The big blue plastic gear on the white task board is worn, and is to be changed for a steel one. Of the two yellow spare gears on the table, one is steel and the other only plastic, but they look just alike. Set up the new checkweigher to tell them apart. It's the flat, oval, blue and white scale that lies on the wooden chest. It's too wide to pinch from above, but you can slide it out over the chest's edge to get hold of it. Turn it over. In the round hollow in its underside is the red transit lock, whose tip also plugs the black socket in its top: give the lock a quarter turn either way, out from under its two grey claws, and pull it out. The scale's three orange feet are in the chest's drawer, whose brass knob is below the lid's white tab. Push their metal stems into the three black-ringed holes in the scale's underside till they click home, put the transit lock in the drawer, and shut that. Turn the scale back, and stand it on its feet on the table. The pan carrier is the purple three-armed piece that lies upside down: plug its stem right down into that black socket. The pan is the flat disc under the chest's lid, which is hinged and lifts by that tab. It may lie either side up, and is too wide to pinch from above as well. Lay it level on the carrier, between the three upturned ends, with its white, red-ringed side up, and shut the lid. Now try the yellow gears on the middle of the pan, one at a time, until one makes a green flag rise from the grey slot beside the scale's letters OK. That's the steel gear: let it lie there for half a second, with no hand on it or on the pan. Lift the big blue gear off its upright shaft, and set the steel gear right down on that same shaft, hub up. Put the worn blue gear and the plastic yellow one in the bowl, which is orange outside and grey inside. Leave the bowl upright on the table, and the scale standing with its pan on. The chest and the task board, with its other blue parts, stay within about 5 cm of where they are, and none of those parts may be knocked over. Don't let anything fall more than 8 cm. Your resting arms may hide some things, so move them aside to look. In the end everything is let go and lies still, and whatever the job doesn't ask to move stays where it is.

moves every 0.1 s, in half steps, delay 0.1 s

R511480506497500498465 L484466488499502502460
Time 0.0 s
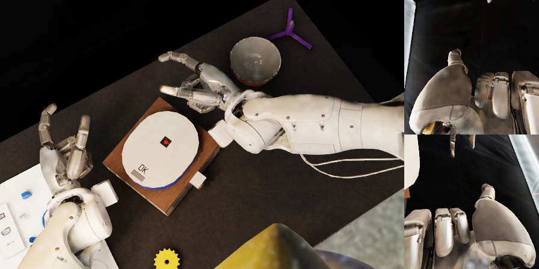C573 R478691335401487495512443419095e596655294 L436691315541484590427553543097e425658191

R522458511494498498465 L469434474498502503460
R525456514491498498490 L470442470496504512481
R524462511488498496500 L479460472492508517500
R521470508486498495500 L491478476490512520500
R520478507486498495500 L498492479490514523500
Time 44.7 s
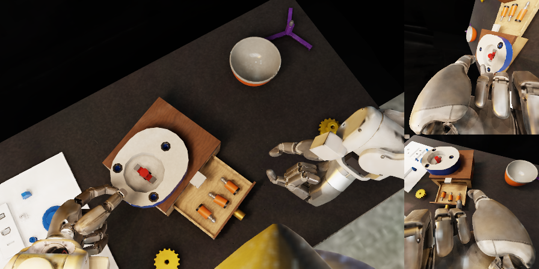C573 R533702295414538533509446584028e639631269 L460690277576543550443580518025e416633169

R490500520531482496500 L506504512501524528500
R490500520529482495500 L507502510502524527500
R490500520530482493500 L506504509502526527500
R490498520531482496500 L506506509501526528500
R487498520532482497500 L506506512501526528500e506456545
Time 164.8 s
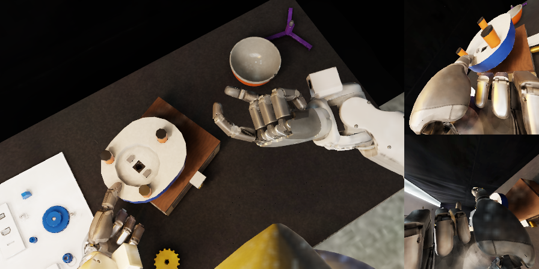C573 R508656311417486554536561571048e629668264 L459698280535499594501600501029e425659160

hold
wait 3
L500496503e498496503
L501482508502504497490e491486508
L502466514506508492490e484474511
L501452518510508487490e482464514
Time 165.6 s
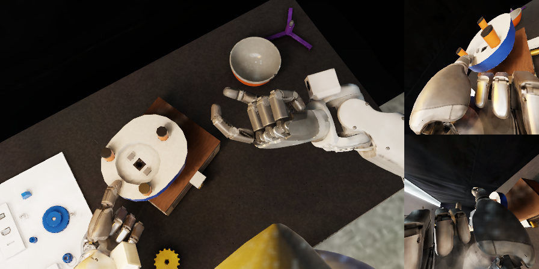C573 R508656310417486555536561571048e628668264 L459695282538497593503600502029e423656161

L497440520511508486490e479456514
L490428520514508485490e479448512
L483420520515506484490e482446507
L474416518516502482490e486446502
L468414513516498482490e488448496
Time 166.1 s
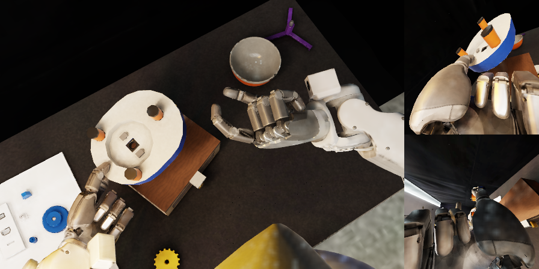C573 R508656310417486555536561571048e628668264 L457677287542480589519597513029e418644164

L466418509515496484490e493454492
L468426506514496485490e497464490
L472442504511496488490e499474492
L483468502508498493490e499486494
L494488501e500494497
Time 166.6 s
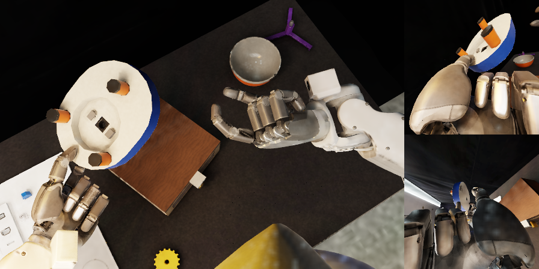C573 R508656310417486555536561571048e628668264 L449659289536464586531592525029e417634162

hold
hold
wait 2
L505504506e498504509
L523514530506502495490e496520535
L546526555513502490490e498542569
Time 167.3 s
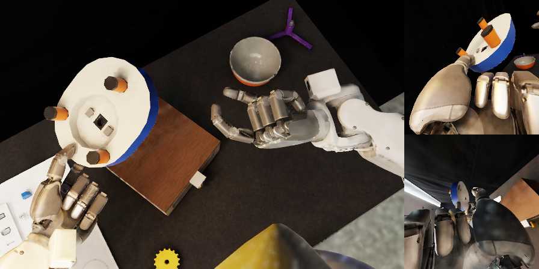C573 R508656310417486555536561571048e628668264 L450659290535462585533591527029e417636165

L568534569518502486490e505558589
L586538572520502480490e518570599
L593538566518500476490e530576596
L590534553515498476490e538572582
L574526538511496478490e539560562
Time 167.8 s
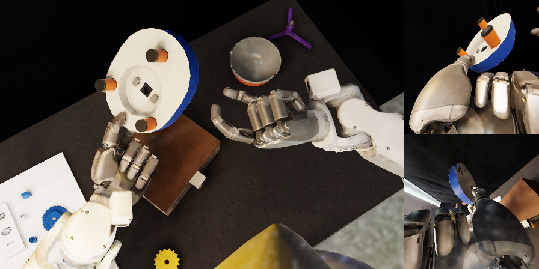C573 R508656310417486555536561571048e628668264 L470668308527443578547578541029e420651186

L546514522507496488490e528536536
L518506509e512514514
L504502501
hold
hold
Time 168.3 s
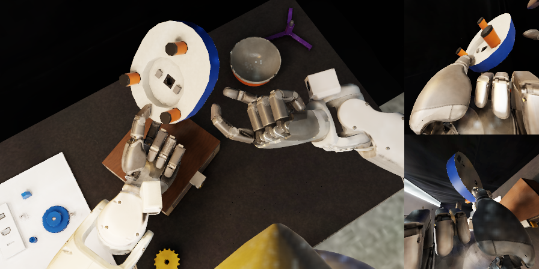C573 R508656310417486555536561571048e628669265 L478671312521438575552573545029e425658194

hold
R491500506500500500507
R484500511500500500507
R483498510
R484498508e480522500
R487498508e481520498
R488498506
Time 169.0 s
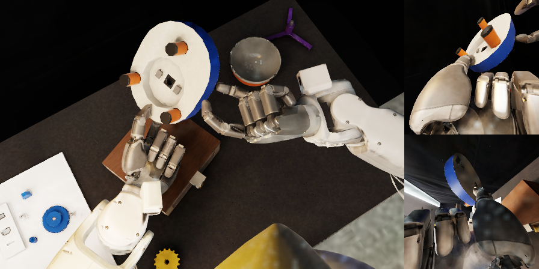C573 R504656313418486555536561571053e624672266 L478671312521438575552573545029e425658194

R488498506
R491498506498500499500
R492498504
R492498504
R492500504
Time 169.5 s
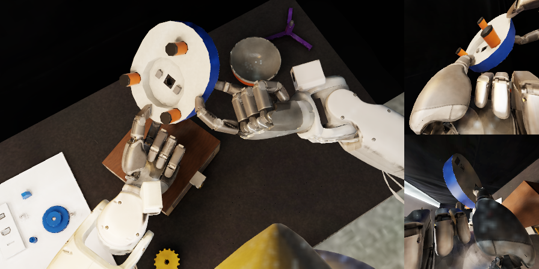C573 R501656314417486555537561570053e621674267 L478671312521438575552573545029e425658194

R494500505
R495498504
R493498502
R493500502
R493500502
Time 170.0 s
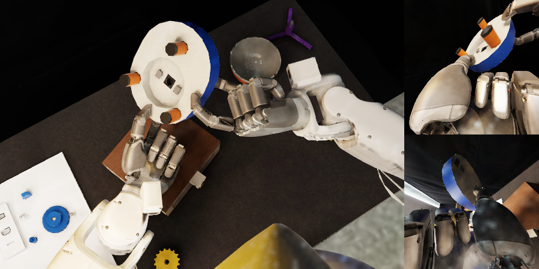C573 R500656316418486555537561570053e619674268 L478671312521438575552573545029e425658194

R493500502
R493500502
R493500502
R494498501
R496500499500500500460
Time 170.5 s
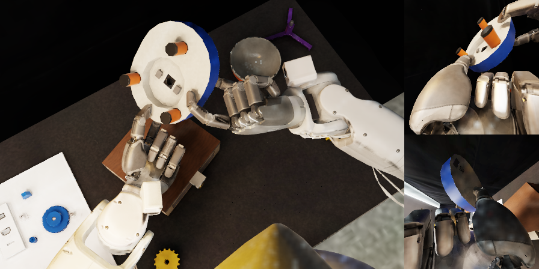C573 R498656316418486555537561570054e618675269 L478671312521438575552573545029e425658194

R497504498497500500460
R498504499500500500470
R498502499500500500470
R500502497500500500470e504492505
Re504492505
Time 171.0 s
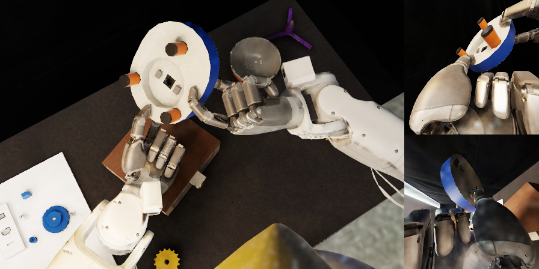C573 R498656316418486556537562570032e617676269 L478671312521438576552573546029e425658194

hold
hold
hold
L500498500501500498529
L500498500501500498529
L500498500500502500524
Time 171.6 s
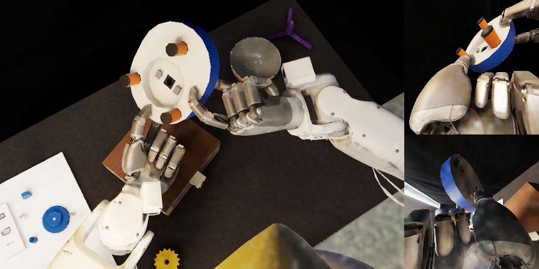C573 R498656316418486555537561570032e618675269 L478671312521437575552572546040e426658194

L497504500497500500505
L497506500
L497504500
L497504500
L496512492
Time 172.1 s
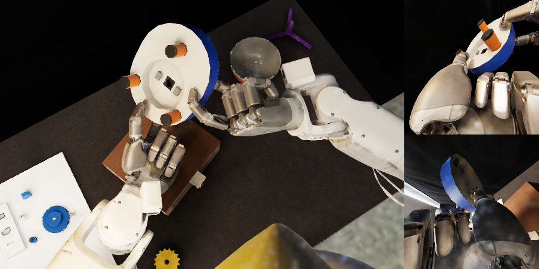C573 R497656316418487555537561570032e618675269 L478670312521437575553572545054e425658194

L493518482500500503500
L491522478
L491522478
L492518484
L488516483501502506485
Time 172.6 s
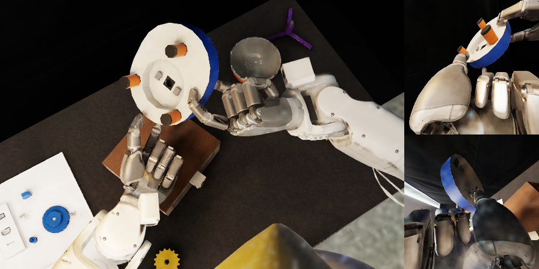C573 R498656316418486555537561570032e618675269 L477674307522437575552572546054e425658190

L487516478504504511485
L486516479504502511494
R508494496513500490490 L485510484507506518500
R517490490527500481490 L482504487511510526500
R520490490531502479490 L478500489514510528500
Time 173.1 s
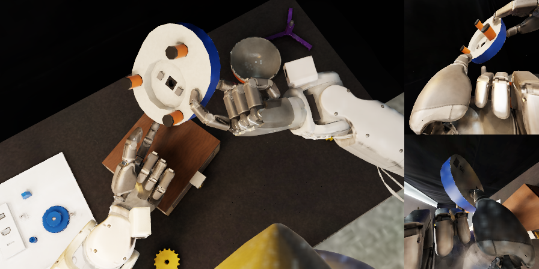C573 R499655315417487554540555574032e620672270 L474676302534436569545575548040e423656187

R520492490530502477490 L480500490513510530500
R520494490531502479490e536444512 L480498490514510531500
R520496490531500479490e536442509 L480498490514510531500
R522500491531500479490 L480498493513510530500
R523504490533500480490 L479496492515510529500
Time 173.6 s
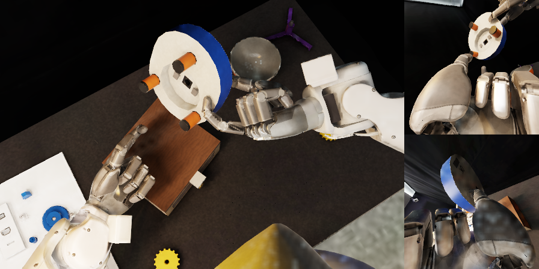C573 R504653312415488551548522585032e629659272 L469675300558440555529579555040e421652185

R523508490532500481490 L480496490515512529500
R522510491532498481490 L480498490513512530500
R520512490533498483490 L479498492514510531500
R521512488533498483490e524438498 L480496493514510531500
R523514490532496484490e522434497 L480496493514510528500
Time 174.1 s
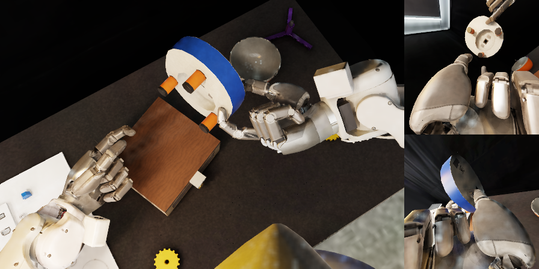C573 R510655309412488546548487587032e635648271 L465674297579453539513576564040e419648185

R522514491532496484490 L480496493514510528500
R512510494520498490490 L486498495510504517500
R512512494519498492490 L486498495508504516500
R519516492527496488490 L483498492512508524500
R515514494520496490490 L485496496510506517500
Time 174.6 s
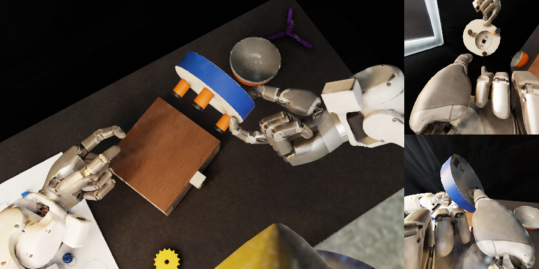C573 R515658307409487540542461582032e639633270 L461672295591469527503570571040e418645185

R514514495519496492490 L488498496508506516500
R516518492524496491490 L486498495510508523500
R515516494522496491490 L486496495510506520500
R515516494522494491490 L486496495510504517500
R516520492524494491490 L485496494510506520500
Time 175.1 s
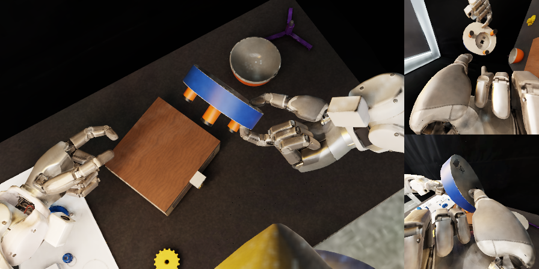C573 R518662305407487534535442574032e639621269 L458671293597484518496563577040e418642185

R515518494522494491490 L486496495508506519500
R515518494522494491490 L486496495510506517500
R516520492522494491490 L486496495511508518500
R515522494522492491490 L485496496510506520500
R510514497514496495490 L491498498506502512500
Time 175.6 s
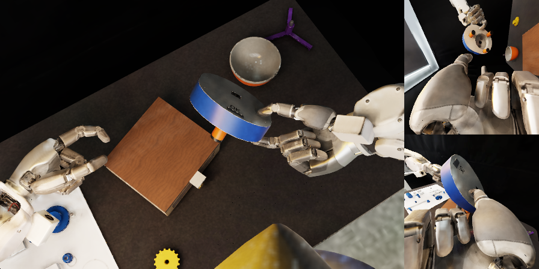C573 R523667303404489525525426562032e638613268 L455670292599501510491554583040e417640185

R510512497511496496490 L491498496506504509500
R512518494518492493490 L489498494509506514500
R515522494520492493490 L488496496510506517500
R511516496514496495490 L490498497506504512500
R511516496514494495490 L490498497506504512500
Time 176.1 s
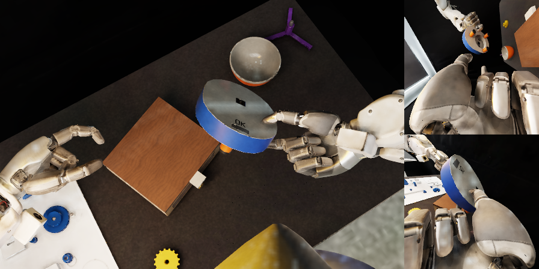C573 R526672301402491518517416552032e638610268 L453670291599513506489547587040e417638185

R512522494516492495490 L488496496508504516500
R514524495518492493490 L488496496510504517500
R512520497516494495490 L490496497508504513500
R511520496514492495490e504508498 L490496497509504512500
R512522494514490495490e504510498 L491498496508506513500
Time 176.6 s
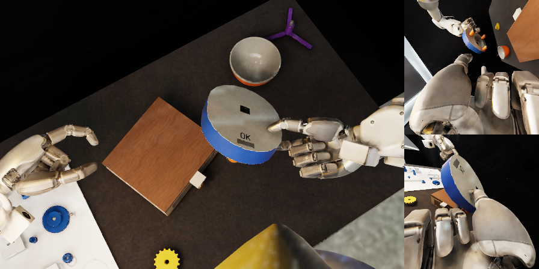C573 R529677300401494510509409540032e637608268 L451669289596527502487539591040e417636185

R514522495516492495490 L490498497508506516500
R512524494516492495490 L490496497509506514500
R512524494514492495490 L490496497508504513500
R511524496514492495490 L491496496508504513500
R511524496514490495490 L491496496508504513500
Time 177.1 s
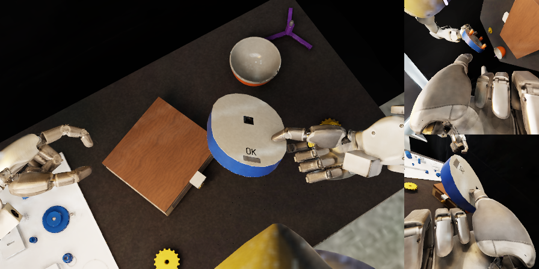C573 R532684298400498501502404528032e637609268 L449668288592540499488531594040e416634185

R512524494514490495490 L490498497508504513500
R510518497511494496490 L491498498506502509500
R510518497510494497490e507514498 L492498497506502509500
R511522496512492497490e507518498 L492498497506504512500
R510522497512490497490 L492496497507504510500
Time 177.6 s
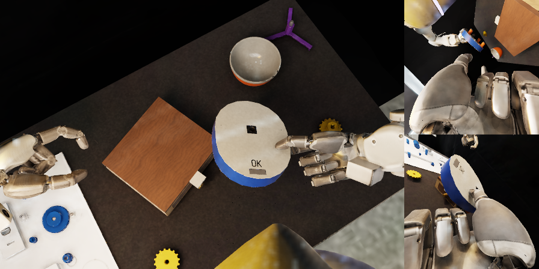C573 R535690296400503493496402517032e638611269 L447667287587550498488525596040e416632184

R510524497511490496490 L491496496509504512500
R509524494511492496490 L490498497506504512500
R509524494510492497490 L491498498506504509500e500508497
R511524496510492497490 L494498498507504510500e501510496
R511524496510492497490 L494500495506504512500
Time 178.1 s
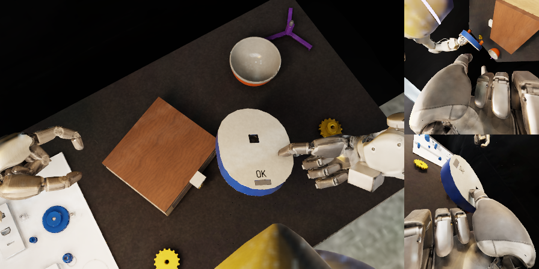C573 R537696295401508485491401507032e638615269 L445667286580559497491518598040e416632183

R508526496508492496490 L492498497506504509500
R508526496508490496490 L492496497506504509500
R508520496508492496490 L494498498506502509500
R508520496507494498490 L494498498507502508500
R510524497508492499490 L492498497506504509500
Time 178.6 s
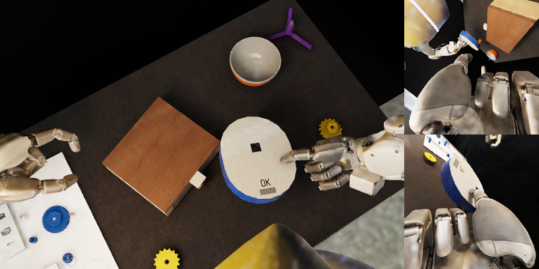C573 R540702294403513478487401499032e638618270 L444666285574567497493512599040e416631182

R508526496508492499490 L494498498504504508500
R508526496508492496490 L494498498504504508500
R508524496508492496490 L494498498506502509500
R508522496507494498490 L494498498507502508500
R507520498506494499490 L494498498505502506500
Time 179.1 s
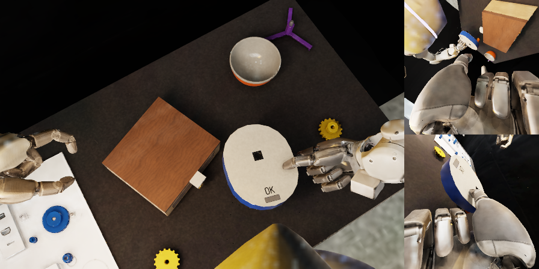C573 R542709293406517472485402491032e639622270 L442666284568573498495507600040e416630182

R504518498504494498490 L495498496504502505500
R504516498504494498490 L496500499504502505500e500508497
R504516498504496498490 L496500499504502505500e501510498
R505514496504496498490 L497500498502502504500
R506514499504496498490 L497498498502502504500
